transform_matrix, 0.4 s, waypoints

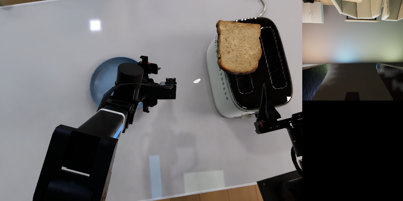R 245 -284 365, 99 -10 -5, 10 100 -2, 84. L 409 -72 106, 33 -63 -70, 76 -26 60, 55. Camera 223 12 839, 16 -6 -99, -33 -94 0
right matrix: -0.050 0.097 0.994 0.245 -0.017 0.995 -0.098 -0.284 -0.999 -0.022 -0.048 0.365; gripper: 0.084
left matrix: 0.561 0.758 0.332 0.409 0.728 -0.261 -0.634 -0.072 -0.394 0.598 -0.698 0.106; gripper: 0.055

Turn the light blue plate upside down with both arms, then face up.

left matrix: 0.270 0.911 0.311 0.344 0.959 -0.225 -0.175 0.052 -0.090 0.345 -0.934 0.082; gripper: 0.056
